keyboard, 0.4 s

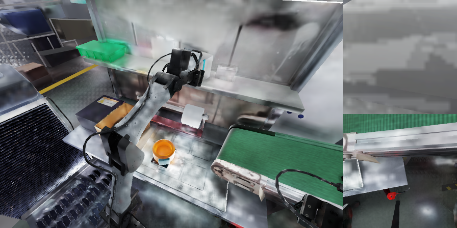R 375 420 59, 24 89 39, 84 1 -54, 98. L 111 299 582, 51 29 81, 85 -1 -53, 72. Camera 731, 1 69 72, 100 -1 0

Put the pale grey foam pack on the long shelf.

L> d5 f3 w7 x6
